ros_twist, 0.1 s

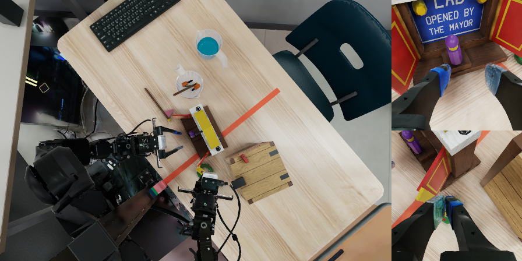R 233 -61 121, 51 48 -72, 67 -74 -2, 0. L 230 78 64, 81 -48 -34, -52 -85 -3, 39. Camera 251 21 1074, 4 5 -100, 78 -62 0

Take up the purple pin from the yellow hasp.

right_twist: {linear: {x: 0.020, y: 0.010, z: -0.050}, angular: {x: 0.03, y: 0.07, z: -0.18}}
right_gripper: {position: 0.000}
left_twist: {linear: {x: 0.000, y: 0.000, z: 0.000}, angular: {x: -0.05, y: 0.01, z: 0.04}}
left_gripper: {position: 0.040}
